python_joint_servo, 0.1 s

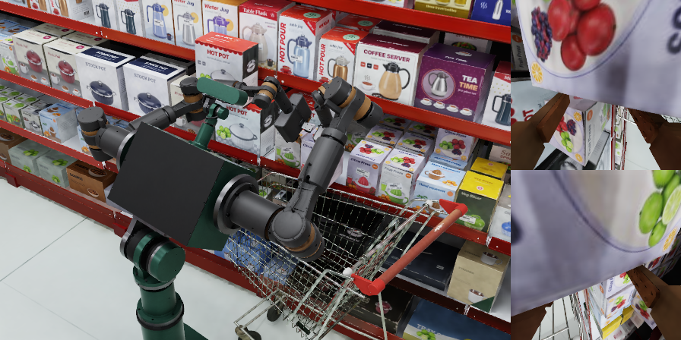R joints 76 96 -37 -66 113 61 -32, 711 -155 206, 49 -3 -87, 87 9 49, 50. L joints -51 105 -8 -64 -72 83 7, 703 -23 206, 47 -19 -86, -88 -9 -46, 51. Base. Head 0 30. Camera -732 -981 1237, 64 53 -56, 64 -77 0
right.servo_j([1.326, 1.673, -0.646, -1.150, 1.970, 1.061, -0.552])
right.gripper.move(0.050)
left.servo_j([-0.893, 1.825, -0.137, -1.125, -1.248, 1.447, 0.129])
left.gripper.move(0.051)
base.move(0.000, 0.000, 0.000)
head.move(0.000, 0.521)

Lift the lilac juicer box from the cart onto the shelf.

right.servo_j([1.298, 1.684, -0.644, -1.102, 1.966, 1.067, -0.576])
left.servo_j([-0.887, 1.826, -0.130, -1.087, -1.250, 1.428, 0.163])
left.gripper.move(0.050)
base.move(0.000, 0.000, -0.001)
